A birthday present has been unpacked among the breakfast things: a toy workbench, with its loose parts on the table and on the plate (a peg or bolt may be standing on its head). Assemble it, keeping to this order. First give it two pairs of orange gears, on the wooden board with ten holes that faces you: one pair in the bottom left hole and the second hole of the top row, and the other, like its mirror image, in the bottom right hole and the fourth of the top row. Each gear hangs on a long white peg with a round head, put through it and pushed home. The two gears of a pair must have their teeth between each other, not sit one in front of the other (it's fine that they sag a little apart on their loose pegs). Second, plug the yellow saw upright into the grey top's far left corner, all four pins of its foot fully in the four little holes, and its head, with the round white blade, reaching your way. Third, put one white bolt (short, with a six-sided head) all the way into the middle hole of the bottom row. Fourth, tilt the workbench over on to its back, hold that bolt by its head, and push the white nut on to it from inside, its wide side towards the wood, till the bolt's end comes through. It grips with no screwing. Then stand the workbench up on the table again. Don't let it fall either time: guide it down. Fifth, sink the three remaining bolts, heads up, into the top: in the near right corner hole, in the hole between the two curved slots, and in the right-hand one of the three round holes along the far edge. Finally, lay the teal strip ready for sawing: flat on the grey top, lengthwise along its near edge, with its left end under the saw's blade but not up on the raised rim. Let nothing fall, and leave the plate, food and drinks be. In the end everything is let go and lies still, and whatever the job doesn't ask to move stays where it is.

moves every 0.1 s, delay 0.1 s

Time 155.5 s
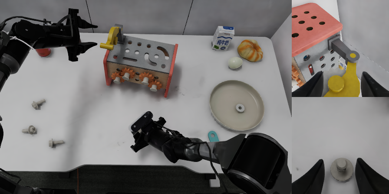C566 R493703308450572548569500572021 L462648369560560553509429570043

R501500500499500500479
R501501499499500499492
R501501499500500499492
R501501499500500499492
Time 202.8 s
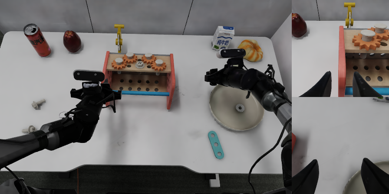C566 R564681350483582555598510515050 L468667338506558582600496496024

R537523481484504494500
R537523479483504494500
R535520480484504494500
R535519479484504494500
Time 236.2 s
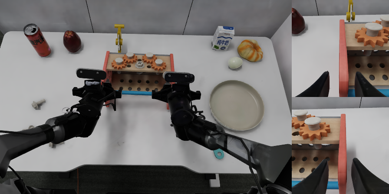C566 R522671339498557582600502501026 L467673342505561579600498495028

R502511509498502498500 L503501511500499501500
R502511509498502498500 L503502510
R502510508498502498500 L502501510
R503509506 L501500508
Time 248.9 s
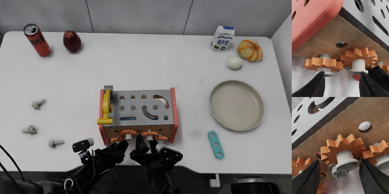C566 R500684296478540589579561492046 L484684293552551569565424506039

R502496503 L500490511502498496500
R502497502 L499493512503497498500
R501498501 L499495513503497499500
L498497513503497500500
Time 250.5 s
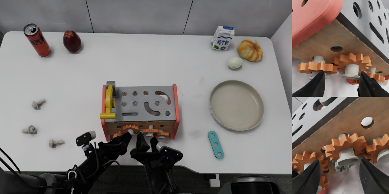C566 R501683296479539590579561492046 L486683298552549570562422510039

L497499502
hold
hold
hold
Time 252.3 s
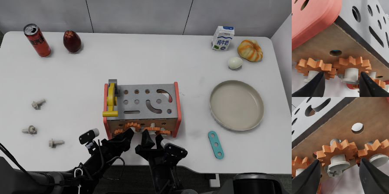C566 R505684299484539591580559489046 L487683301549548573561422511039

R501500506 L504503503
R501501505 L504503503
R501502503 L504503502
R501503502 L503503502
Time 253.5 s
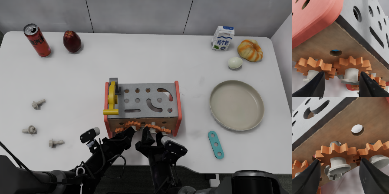C566 R505684301485539591579560487046 L488683302548548574561421511039

L502503500
R500500497 L502500500
R500499495500498499500 L502497499500500499500
R500499494 L502496499
R501498494500497500500 L503494499500501498500
R502498495500496501500 L503494499498501498500
R502497496499495502500 L504495499497502499500
R501496497499495503500 L505497499496502499500
R501497497498495504500 L507497498496503499500
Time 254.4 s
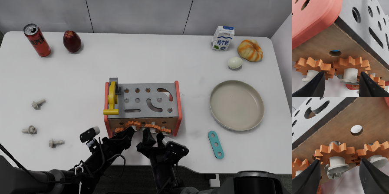C566 R506683300482538591579561490046 L488683302549549572561422512039

R501498497497495504493 L507496498496503499500
R502498498497495504493 L508497498496503499500
R502499498497495503500 L508497497496503499500
R502499498497495503500 L508496497496503499500
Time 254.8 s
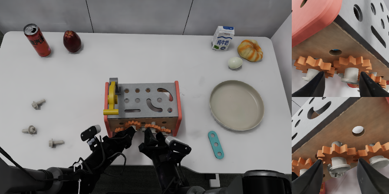C566 R506682300476539589577563493039 L489683302549552570562423515039

R502499497497495503500 L507496497497503499500
R503499497497495504500 L506496497498502499500
R503499497498497503500 L506496498
R502500497498498502500 L506496498
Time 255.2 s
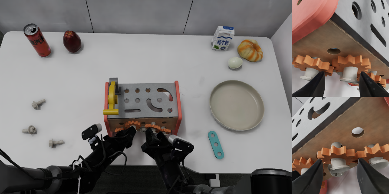C566 R507682300471540587575566495039 L489683302550554568562423515039

R501500498 L504496498
R501500498 L502497499
R501500498 L501498500
R501500498
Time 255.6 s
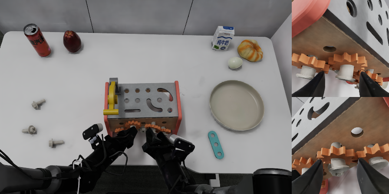C566 R507682300470540587575566495039 L490682301551554567562423516039

R501500498
hold
hold
hold
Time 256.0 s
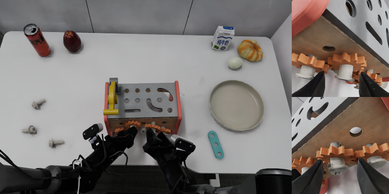C566 R507682300470540586574567495039 L490682301551554567561423516039

hold
R499500501 L501500502
R499500503499499499500 L502499504499501500500
R498500504 L502500506
R498500506498500499500 L501500506499500500500
R498499506 L501501506
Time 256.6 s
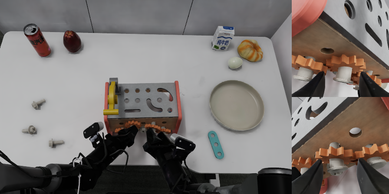C566 R507683300470542586575566494039 L491682303551555566561423517040

R497499506499502500500 L500501505
R497498506 L500502504500499501500
R497499507501502501500 L500503503
R498500507 L500504502
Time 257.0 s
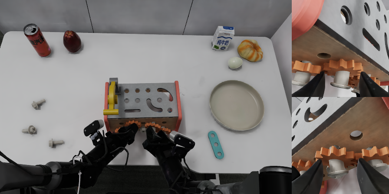C566 R507682302471543585575566493039 L491681304551554567561422516040

R498501506500502500500 L499505501
R498501505 L499505501
R498502504 L499504501
R498502503 L499504501
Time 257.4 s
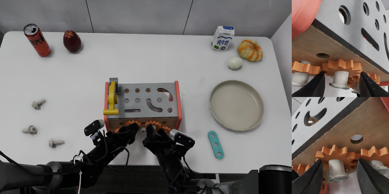C566 R507682303472543586575566492039 L491681304551554567561422517040

R498502502 L498504501
R497502502 L499503500
R497502502 L499501500
R498501502
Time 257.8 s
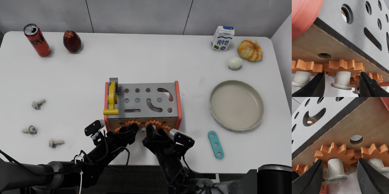C566 R507683303472543586575566491039 L491682304550555567562423517040

hold
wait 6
R501500498 L500499499
R501499497 L500499497500501499500
R501499495500499500500 L500498496
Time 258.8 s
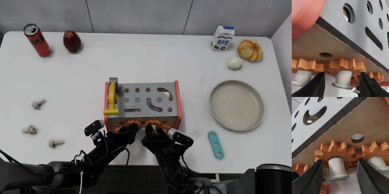C566 R507683303472543586575566491039 L491682304550555567561423518040

R501499493 L500497494500502499500
R502498487500496500500 L500495489501504499500
R503496480500493500500 L501493485501506498500
R504497477500492499500 L502491481501507498500
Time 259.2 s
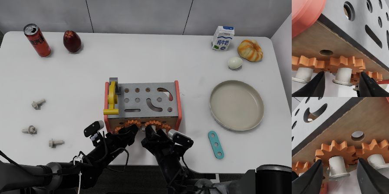C566 R507683301470543585576565494039 L491682302552555566561423516040

R503499479500492499500 L502490480501508497500
R503501484500494499500 L503492483501507498500
R505504489500496497500 L501496489501504499500
R504506493500498497500 L502498493501503499500
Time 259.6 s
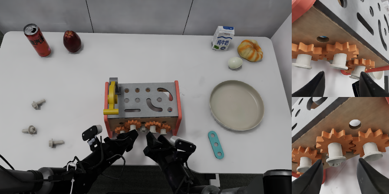C566 R507683297466544583577563498039 L491679297557553563560421512040

R504507494500498497500 L501498495
R504506495500499497500 L500498497
R505507495500499497500 L500498497
R504508495500499496500 L500498498
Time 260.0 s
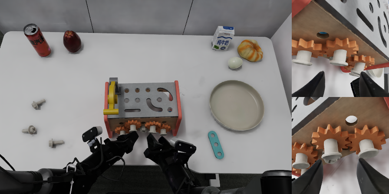C566 R508685296466545583579562499039 L491680297557553563560421512040

R505510496500499495500 L501498498
R505509496500499496500 L501498499
R505506496500499497500
R504503496
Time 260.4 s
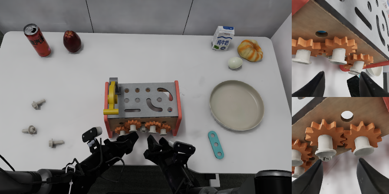C566 R508687296468546582581558499039 L491679296558552563560421511040

R503502496
R503502496
R503502496
R503501498
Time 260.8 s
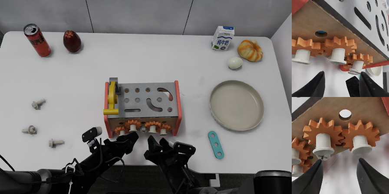C566 R509688295467547582582558500039 L491679296558552563560421511040

R502500499
hold
hold
hold
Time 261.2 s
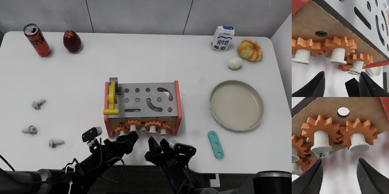C566 R509688295467547582582557500039 L491679296558552563560421511040

hold
R500499502500502500500
R500498504500503500500
R500498505499503500500
R498497505499503500500
R497497505499503500500
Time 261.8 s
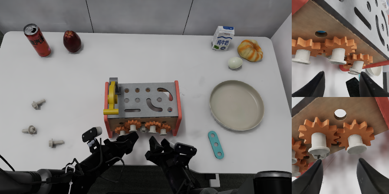C566 R510688295470548583582557497039 L491679296558552563560421511040

R497498505499503500500
R498498505
R498499504
R498499504499501501500
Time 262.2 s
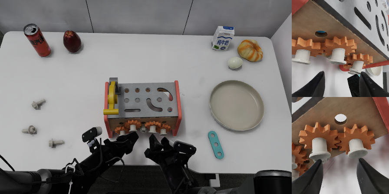C566 R510687297472548583582556495039 L491679296558552563560421511040

R497499504
R496499504499501501500
R496499504
R496499502
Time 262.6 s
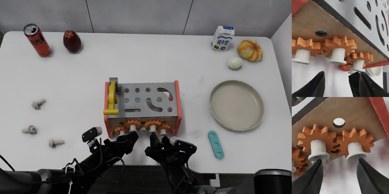C566 R510687298473547584582557494039 L491679296558552563560421511040

R497500501
R496500501
R496500501
R497500501
hold
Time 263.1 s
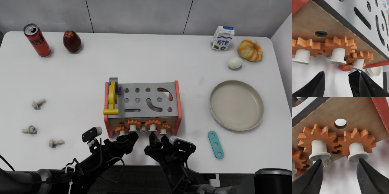C566 R510687298473548584582557493039 L491679296558552563560421511040

hold
hold
hold
hold
hold
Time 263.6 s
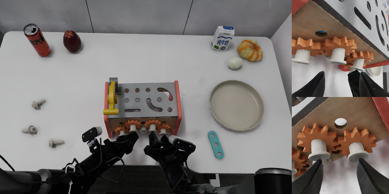C566 R510687298473548583582557493039 L491679296558552563560421511040

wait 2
R500499498 L485500499494499499500
R500499497 L470501499489498498500
R500499497 L472503498490498498500
R500499497500499500500 L469508496489498499500
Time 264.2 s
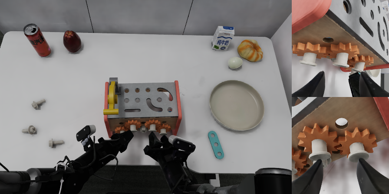C566 R509687298473548583582557494039 L485678297558555560557420518040

R501499496 L466509495488497499500
R501499495 L459510494486496498500
R501500495 L470509494489497499500
R502499491500497500500 L470510494489496499500
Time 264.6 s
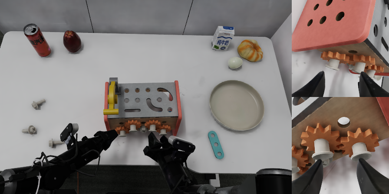C566 R509687297472548583582557495039 L473680297556560556554421530040

R503497488500496501500 L466511495489494499500
R504496485500494501500 L459513495487492500500
R505494481500493501500 L458515496486490501500
R504493478500491502500 L458515498486488501500
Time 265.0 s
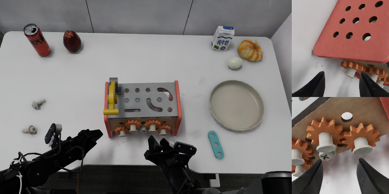C566 R509685293466547581581558500039 L461683297551566555549425545040

R504494482500492502500 L469512498489491501500
R504498489499496501500 L469511500489489501500
R503500495 L466511502488487500500
R502502497 L462512503486483499500
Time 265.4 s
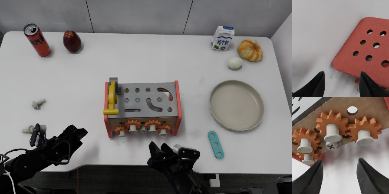C566 R509683289460546579580560505039 L448687299541573554541432561040

R503502497 L464510503486483499500
R503502497 L466507504486482497500
R503502497 L466507504486482497500
R503502498 L467508501485481495500
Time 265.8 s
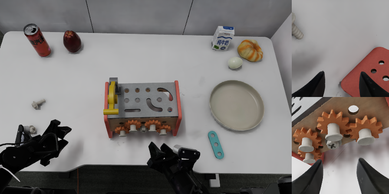C566 R509683289460547579580560505039 L435690301530580551526441577040

R503502499 L468508499486481494500
R502501500 L469508497486481493500
L472507496487483492500
L482505496490488494500
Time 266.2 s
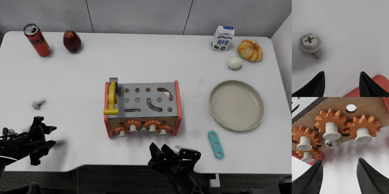C566 R509683289460547579580560505039 L423693301522586545505453588040

L486504496492490494500
L487504495492490494500
L487503496493490494500
L489502496494492494500
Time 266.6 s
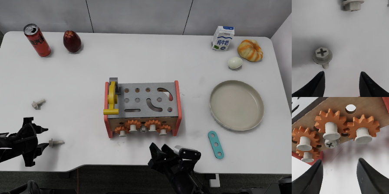C566 R510683289460547579580560505039 L417695299520589541492460591040

L492502497495493494500
L494502497495494495500
L494502497495494495500
L494501497495494495500
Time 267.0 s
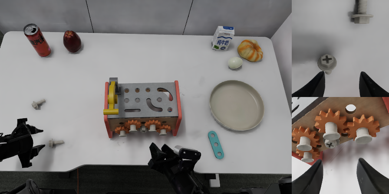C566 R510683289460547579580560505039 L414696298520590538484464592040

L494501497496494495500
L497500498497496496500
L500500499498498496500
L501499500498499497500
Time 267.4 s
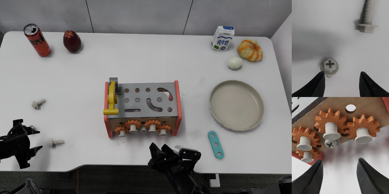C566 R510683289460547579580560505039 L412696297520591537479467592040

L502499501499500497500
L502499501
L502499501
L502499501
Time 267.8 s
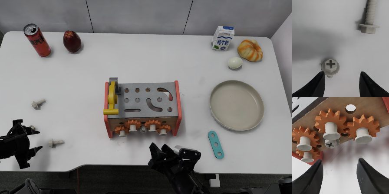C566 R510683289460547579580560505039 L412696297521591536478469592040

L501499501
hold
hold
hold
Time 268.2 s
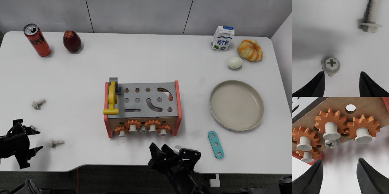C566 R510683289460547579580560505039 L413696297522591535478470593040

hold
L502506500496501497500
L503513500492501494500
L505519500489502491500
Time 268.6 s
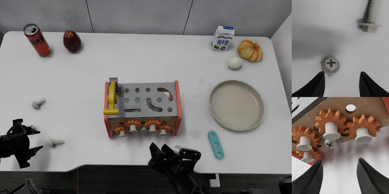C566 R510683289460547579580560505039 L413698297525591532477474594040

L506521500488502491500
L505515501492502494500
L504513501493502495500
L503512501494502496500
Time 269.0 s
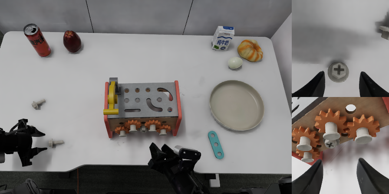C566 R510683289460547579580560505039 L415704296534592520477488596040

L502512501494502496500
L502508500496502498500
L502507500497502499500
L502507500497502498500
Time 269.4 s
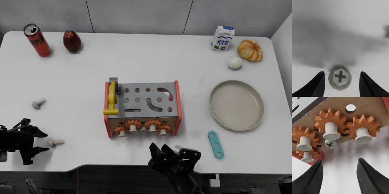C566 R510683289460547579580560505039 L415707297538591514478494597040

L501507500497501499500
L501507501497501499500
L502508500497501498500
L502507500497501499500
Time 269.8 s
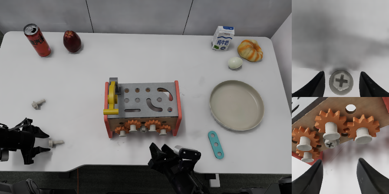C566 R510683289460547579580560505039 L416709296541591510479499598040

L501504500
L500502501
hold
hold
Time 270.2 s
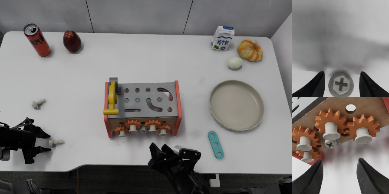C566 R510683289460547579580560505039 L416710297542590509479500598040

hold
L502502500500502501486
L504503500499503500486
L503502500499503500493
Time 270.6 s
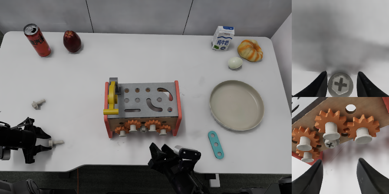C566 R510683289460547579580560505039 L417711297542590508481500598027

hold
L500500500500501500474
L500500499500501500474
L500500499500501500481
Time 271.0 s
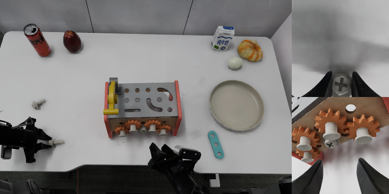C566 R510683289460547579580560505039 L417711297542590507482501598020

L500500499500501500481
L500500499500501500481
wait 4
L498491499505498503490
L496482499509497507490
L496473501514498510490
L497468503516500512490
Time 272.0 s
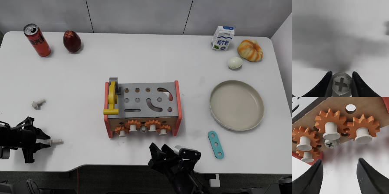C566 R510683289460547579580560505039 L416706298537592515483491598020

L502470510514506511490
L509472516511512510490
L513474522508517509490
L512473529508519509490
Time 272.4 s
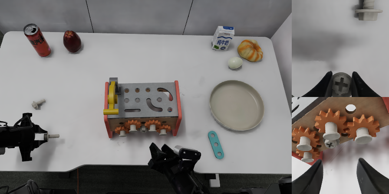C566 R510683289460547579580560505039 L418697302528593525496475597020

L509470534509519510490
L508468535510518511490
L506464537511517512490
L506460537512516513490
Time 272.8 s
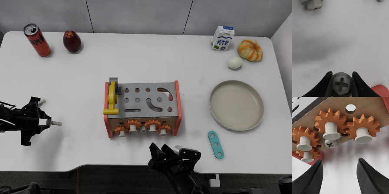C566 R510683289460547579580560505039 L421687314523593529521466592020

L504456538513514513490
L504453538514512513490
L503450538516511514490
L503447537517510514490
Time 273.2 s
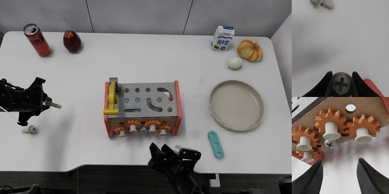C566 R510683289460547579580560505039 L422674327515591539541459581020

L503443536518509514490
L504440536518509514490
L505438534518508515490
L506437532518507515490
